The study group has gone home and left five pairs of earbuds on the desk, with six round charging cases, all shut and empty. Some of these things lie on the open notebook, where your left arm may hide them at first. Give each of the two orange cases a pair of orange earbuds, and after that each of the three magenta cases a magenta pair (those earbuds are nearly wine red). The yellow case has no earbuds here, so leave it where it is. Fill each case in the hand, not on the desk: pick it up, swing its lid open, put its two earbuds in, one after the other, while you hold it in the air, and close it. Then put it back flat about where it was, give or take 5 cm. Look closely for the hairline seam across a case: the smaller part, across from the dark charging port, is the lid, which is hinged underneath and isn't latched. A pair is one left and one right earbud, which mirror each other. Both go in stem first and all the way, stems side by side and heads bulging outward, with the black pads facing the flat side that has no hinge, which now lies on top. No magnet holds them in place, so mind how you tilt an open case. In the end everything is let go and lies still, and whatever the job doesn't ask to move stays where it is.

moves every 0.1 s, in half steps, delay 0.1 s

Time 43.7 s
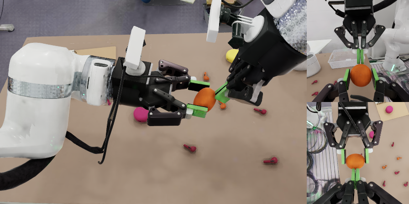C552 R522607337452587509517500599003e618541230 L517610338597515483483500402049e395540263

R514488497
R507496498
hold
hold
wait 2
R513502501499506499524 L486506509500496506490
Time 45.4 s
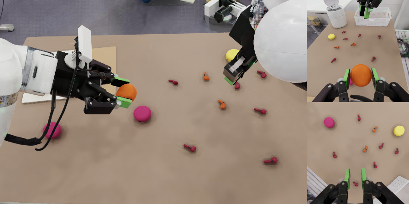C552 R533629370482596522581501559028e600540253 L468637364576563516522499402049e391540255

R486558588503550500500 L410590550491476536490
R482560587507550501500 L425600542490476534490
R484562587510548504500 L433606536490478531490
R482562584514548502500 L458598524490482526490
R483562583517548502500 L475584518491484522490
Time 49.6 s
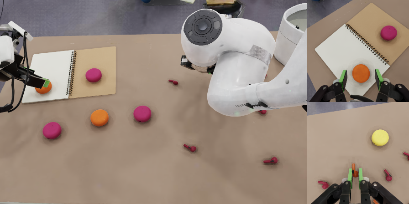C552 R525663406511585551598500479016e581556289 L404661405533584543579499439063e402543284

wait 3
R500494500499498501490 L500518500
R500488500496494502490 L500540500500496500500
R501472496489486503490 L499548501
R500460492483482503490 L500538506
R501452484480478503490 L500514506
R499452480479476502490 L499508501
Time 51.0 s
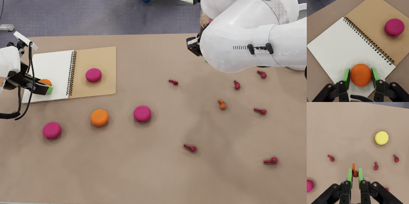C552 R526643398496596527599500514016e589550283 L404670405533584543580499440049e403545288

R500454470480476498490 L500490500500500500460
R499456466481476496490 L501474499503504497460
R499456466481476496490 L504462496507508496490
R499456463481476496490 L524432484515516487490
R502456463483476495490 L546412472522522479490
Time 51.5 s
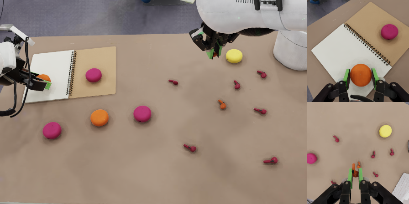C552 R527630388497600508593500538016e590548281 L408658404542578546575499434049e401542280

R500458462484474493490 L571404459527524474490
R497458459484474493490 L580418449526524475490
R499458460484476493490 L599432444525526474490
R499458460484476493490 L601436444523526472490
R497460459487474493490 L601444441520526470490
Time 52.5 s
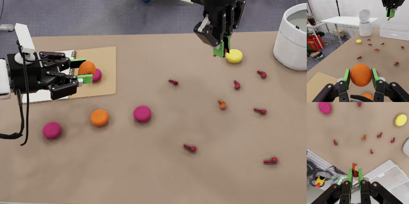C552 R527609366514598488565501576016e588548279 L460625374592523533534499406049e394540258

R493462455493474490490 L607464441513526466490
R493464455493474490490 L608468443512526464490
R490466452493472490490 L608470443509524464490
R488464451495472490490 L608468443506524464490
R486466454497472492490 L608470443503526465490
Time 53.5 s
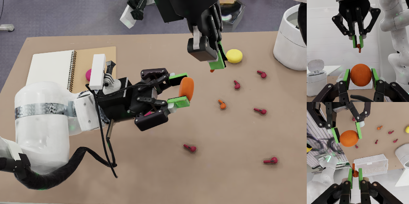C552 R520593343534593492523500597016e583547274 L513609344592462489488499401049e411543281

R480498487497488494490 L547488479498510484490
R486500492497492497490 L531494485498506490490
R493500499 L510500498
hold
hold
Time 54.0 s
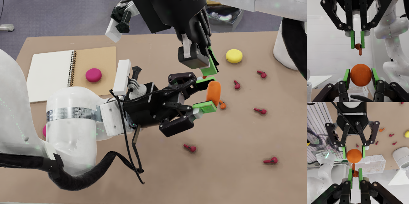C552 R517593341537593493517501599016e581548274 L520607340588455485483499402049e418546287

hold
hold
hold
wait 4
R486530500502500504490
R473558499502500510490
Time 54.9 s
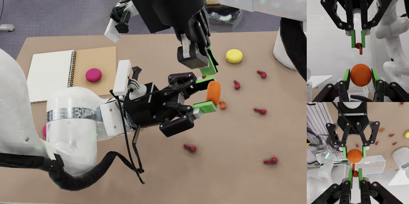C552 R516594341537593493517501599016e581548274 L520607340588455485483499401049e418546287

R479570499502500507490
R499554499
R506528497
R506518497
R508504497
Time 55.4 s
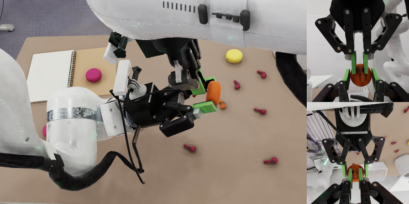C552 R513606341534594493517501599016e583547272 L520607340588455485483499401049e418546287

R508500497
R507496498
R507492498
R508490497
R513488495
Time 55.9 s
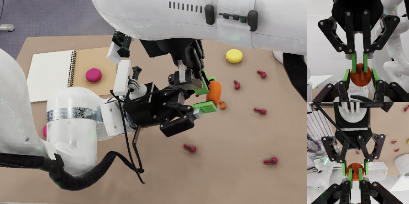C552 R515605341534594494517501599016e584546271 L520607340588455485483499401049e418546287

R515492495
R515494495
R514488497
R513480501
R519484504
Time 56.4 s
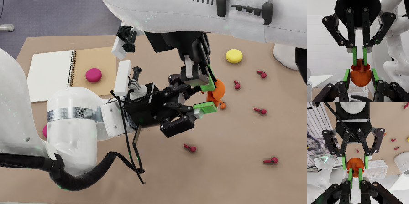C552 R517601340534594494517501599016e585545269 L520607340588455485483500401049e418546287

R523490502
R527498501
R528498499
R521500504500494489490
R514502505498488473490
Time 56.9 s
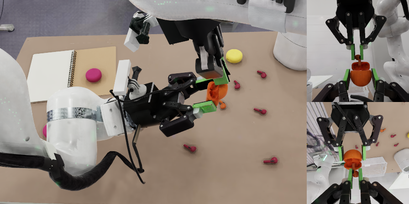C552 R524599341536593494515501599016e584546270 L520607340588455485483499401049e418546287

R486500506497486465490
R466496510496488466490
R478492506498494482490
R494494503
R506494503
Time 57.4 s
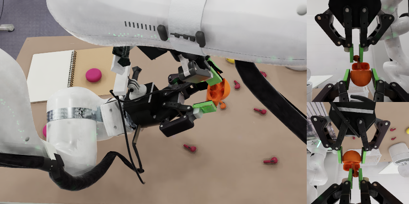C552 R520599343556583496507500600016e575552278 L520607340588455485483499401049e418546287

R503498497
R499504499
hold
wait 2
R500506500
R500512500
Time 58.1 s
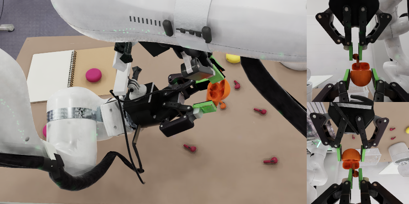C552 R520599343556583496507501600016e575552278 L520607340588455485483499401049e418546287

R500516497
R500516497
R496510496
R490506496
R491506497
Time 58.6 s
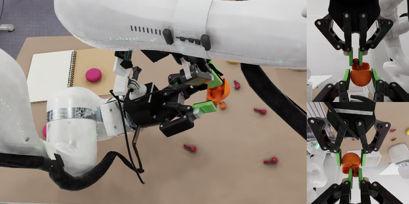C552 R520602342556583496507500600016e576552278 L520607340588455485483499401049e418546287

R494510497
R501510499
R504508498
R503506500
R500508500
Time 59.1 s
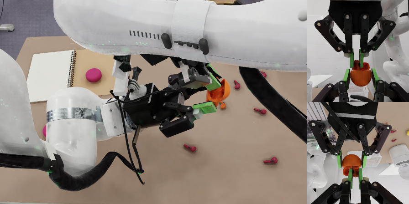C552 R520604342556583496507500600016e576552278 L520607340588455485483500401049e418546287

R497504500
hold
hold
hold
R499500499501502501514
R500500500500502500506
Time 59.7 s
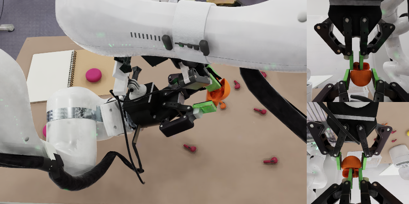C552 R519604342555583496507500600016e576551278 L520607340588455485483499401049e418546287

R501498499500500500506
hold
R501486499500500508500
R503474500501500517500
R520476497501504517506
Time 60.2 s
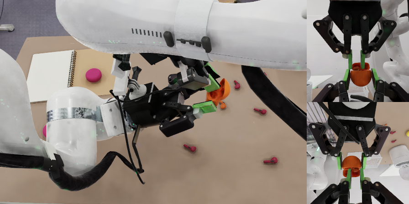C552 R519601342550586496508500600022e579550275 L520607340588455485483499401049e418546287

R534492493500508511506
R559512498502518518500
R582512503504528528500
R590534521507532534500
R569562535510532534500
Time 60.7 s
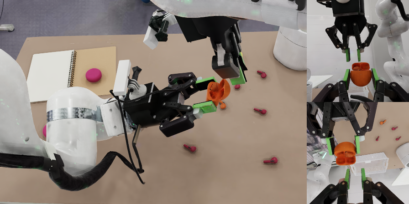C552 R535601344531595491527501596028e590542264 L520607340588455485483499401049e418546287

R539592552511532532500
R526590557514532532500
R508586556517532529500
R499590554518534531500
R493592557519534529500
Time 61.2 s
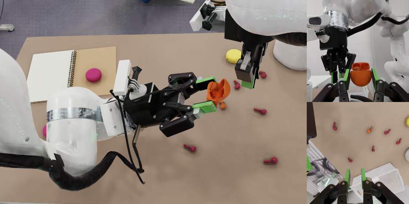C552 R540624359501600498555501584028e597540257 L520607340588455485483499401049e418546287

R491590557521532528500
R485590554523532525500
R483592556525534526500
R485594551526534522500
R483594547528532520500
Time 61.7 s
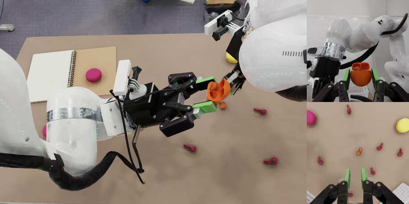C552 R537648374481596522578501562028e597541262 L520607340588455485483499401049e418546287

R484580534523526516500
R491568524520522513500
R498540511513514507500
R499524504509508503500
R501510499
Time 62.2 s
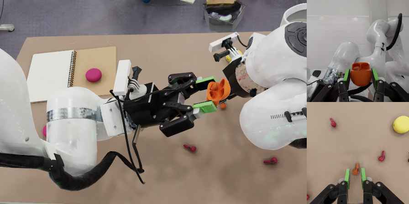C552 R534663379477589540588501548028e594544272 L520607340588455485483499401049e418546287

hold
hold
hold
R504516498
R504530498500498500500
R503538500
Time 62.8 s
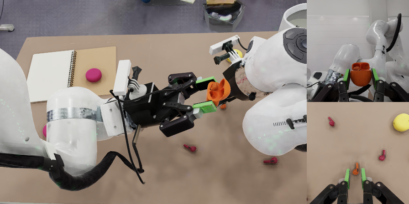C552 R534666379477589540588501548028e594544274 L520607340588455485483499401049e418546287

R499532501
R500516500
R500508500
R501502501500500500472
R500502500500500500472
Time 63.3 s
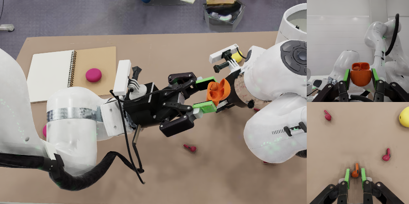C552 R534670379477589540587501549020e593546277 L520607340588455485483499401049e418546287

R500502500500500500476
R500500500500500500484
R500494500501500499484
R500488500501500499484
R501474499494500497490
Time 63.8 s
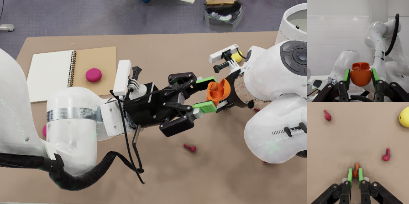C552 R534670379477589540587500549016e593545276 L520607340588455485483499401049e418546287

R504464496489500495490
R505428491474496487490
R508404483464494480490
R510382474458486474490
R512386473460478476490
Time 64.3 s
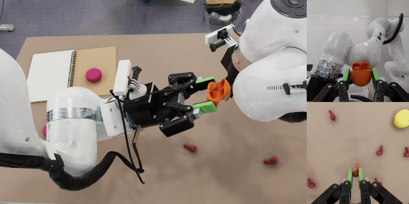C552 R536650376489598518585500553016e595543270 L520607340588455485483499401049e418546287

R513398466461472474490
R512396464462470473490
R509396459464472469490
R506398456465472467490
R503400453469470466490
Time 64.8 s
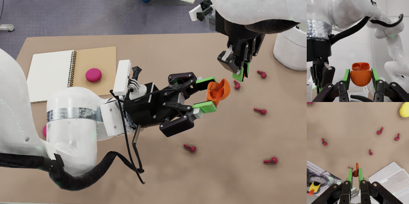C552 R539624365514598485568501573016e592545274 L520607340588455485483499401049e418546287

R500398450471470464490
R490402441473470464490
R484406438475472463490
R461416431482468469490
R442424421488466475490
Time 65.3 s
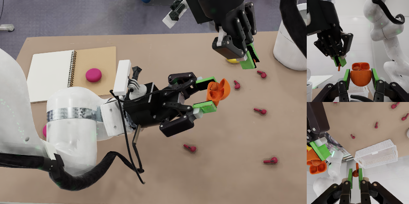C552 R535600349549583473545502589016e580552283 L520607340588455485483499401049e418546287

R433454431495470487490
R435480447498476496490
R455500475499486501490
R473502485499490499490
R491498495
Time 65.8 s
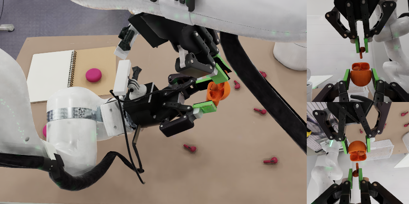C552 R521594337558580482528502596016e570557282 L520607340588455485483499401049e418546287

hold
R503496500
hold
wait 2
R499512499504500498490
R497528500510498498490
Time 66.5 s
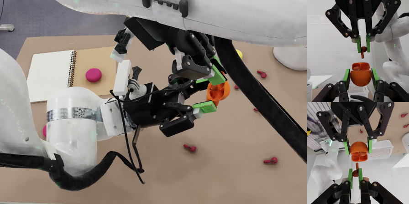C552 R520595337558579483527501596016e570557282 L520607340588455485483499401049e418546287

R497536500507498498490
R501530499
R501518501
R499516501
R494510500
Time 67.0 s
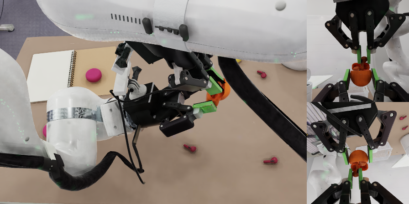C552 R520601337559579486526498596016e571555281 L520607340588455485483499401049e418546287

R490506505
R493506504
R496508502
R501508499
R506508500
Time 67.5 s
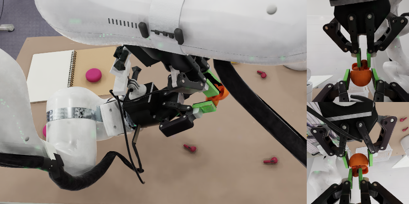C552 R519603338559579486526498596016e571556282 L520608340588455485483499401049e418546287

R503506500
R500508500
R499504499
R499504499
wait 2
R500500500500500500514
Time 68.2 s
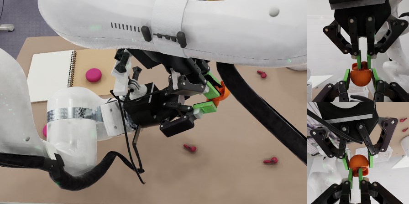C552 R519604337559579486526498596016e571555281 L520608340588455485483500401049e418546287

R500500500500500500506
R500498500500500500506
hold
R503486503503500508500
R504474501505500515500
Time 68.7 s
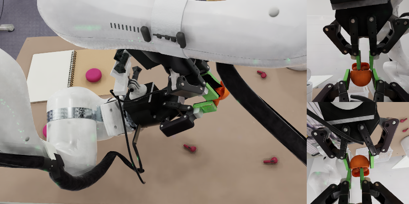C552 R518603338556582487526497596022e577551276 L520607340588454485483499401049e416545285

R524470503507496534482 L500502500503502511490
R541478506507494548482 L500504500505500524490
R557504504512496560486 L499498501507500534490
R559522492512496563500 L499498499506500538490
R542546487513494565500 L500504500506500538490
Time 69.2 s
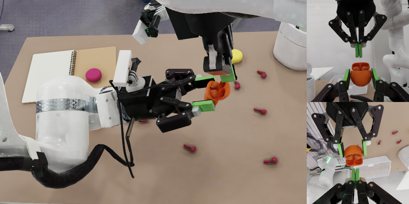C552 R527600339519598495524501597004e594542257 L519607340595474483483500402049e411542277

R532552489512494566500 L501502501506500538490
R507554496514494567500 L501502499506500538490
R492552500515494569496 L500500500507500539490
R482536499515494558514 L500500500505500532490
R483522498510494545500 L501500501502500524490
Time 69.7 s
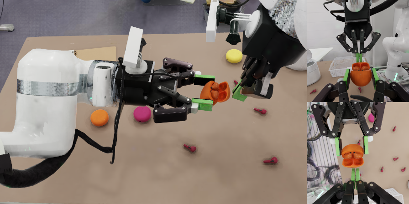C552 R530612338461592506519501598004e610540230 L519607340598508483483500401049e402540265

R486504498505496524500 L501504501500500511490
R496500499502498507490
R499496499501498499486
R499496499500498500489
hold
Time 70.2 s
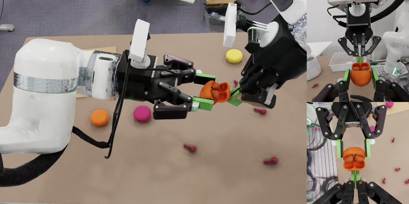C552 R528613338452587507517501599004e614541227 L519608340598513483483499401049e401539262

hold
hold
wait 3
R499492499
R496486499
R499484499
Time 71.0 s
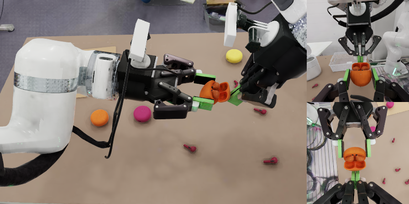C552 R528612338451587507516501599003e614541227 L519608340598513483483499401049e401539262

R501484499
R501484499
R500480500
R497482500
R494484500
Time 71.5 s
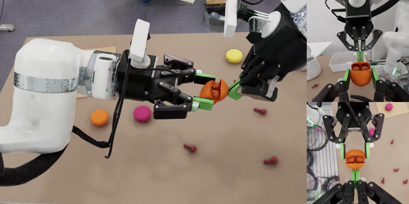C552 R527607338451587507516501599003e614541227 L519608340598512483483499401049e401539262

R490488502
R486490503
R486496503
R490502502
R496504502
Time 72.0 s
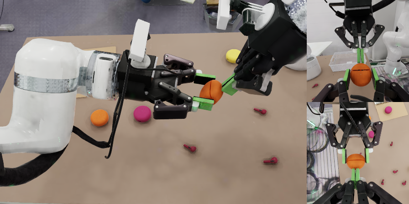C552 R524605339451587507516501599003e613541228 L519608340598513483483499401049e401539263

R496504502
R499502501
R500500500
R508494500
R516488498
R514490497
R508496497
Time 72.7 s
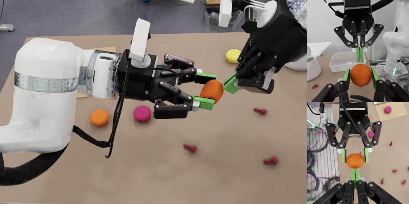C552 R526603338451587507516501599003e614541228 L519608340598512483483499401049e401539263

hold
hold
hold
hold
R510500501501502501524 L483504509500498503490
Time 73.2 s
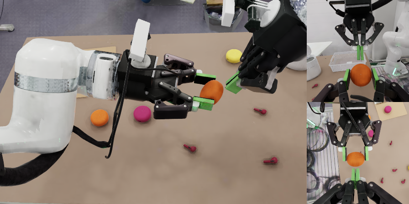C552 R526604338452587507516501599003e614541227 L519608340598513483483499401049e400539262

R520500499500502503524 L468508519500494506490
R530512515500500503521 L428516539502488513490
R532524533500498503512 L401524553503484520490
R515540555500500506500 L379528562502480524490
R492546564 L379530562499480524490
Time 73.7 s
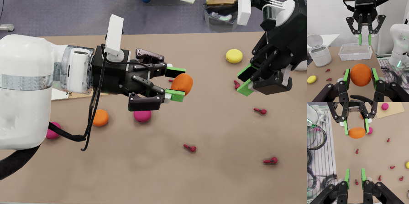C552 R533608345450586508517501599028e613541230 L500613352597525496496499400049e397540257

R478546564502504504500 L380534563499478524490
R474540563502506504500 L380534563499480524490
R472540562500504506500 L380536563497480524490
R471542560500504506500 L380538563497480524490
R468544563502506504500 L381540566497478524490
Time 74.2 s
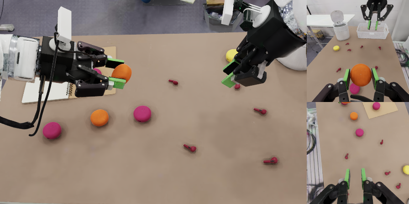C552 R527620361448584511521501598028e606539246 L468622369588545515517500401049e394540254

R467542559502506504500 L383544566494478524490
R464542556500504506500 L383546566492480523490
R465542561500504506500 L382548568492480523490
R465544561502506504500 L385554567491480524490
R465544558502506504500 L388558565491480524490
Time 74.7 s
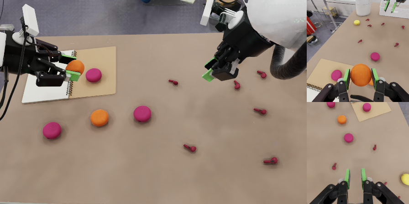C552 R519632375446583514527501596028e598541262 L437634386572564529537500407049e396540262

R464544556502506504500 L390564564489478523490
R464546556502506504500 L390570562488478522490
R461546556502506504500 L401584556487480520490
R462548555502506504500 L408592554488480519490
R465548555 L435590540489482517490
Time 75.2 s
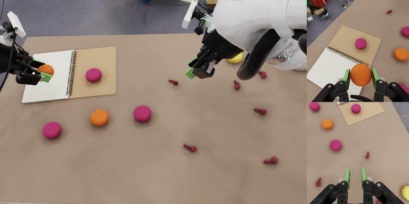C552 R511645389444581518533501595028e589547277 L409654401552579534555499417049e399542278

R465548555501504501500 L460582528491486513490
R466552551500506503500 L486556512495490509490
R466556548501508501500 L492540506497494506490
R474550536 L500520503
R480540528501504501500 L499518501
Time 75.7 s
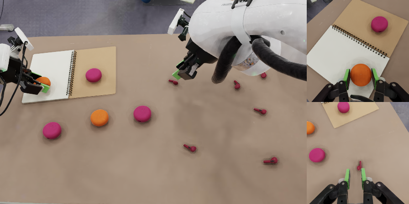C552 R503658401445581522537500593028e581556290 L404667404543584534562499422049e401545290

R489526515 L499514501
R495520509 L500510503
R497508503 L500506503
L500504503
L499502504
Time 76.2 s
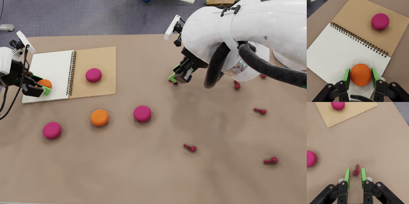C552 R502663403445580522538501592028e579559293 L404669404543584534562500422049e401546291

hold
hold
hold
hold
hold
hold
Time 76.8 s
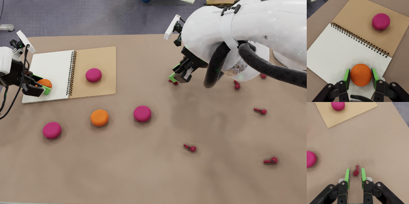C552 R502663403444580522538501593028e579560293 L404669405543584534562500422049e401546291

hold
R502504504492500485500 L500500500500500500514
R503506508486500468500 L500500500500500500514
R503506514483502460500 L500500500500500500514
R503504517485502461500 L500498500500500500508
